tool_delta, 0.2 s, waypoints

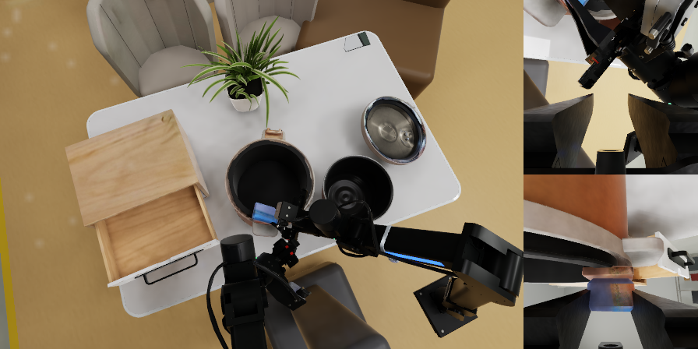R 31 822 122, -82 52 23, -28 -1 -96, 35. L 62 727 25, 56 75 36, 59 -66 46, 33. Camera 1064, 0 96 28, 100 0 0

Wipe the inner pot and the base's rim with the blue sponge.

R494472433483492488465 L499499500500500500501
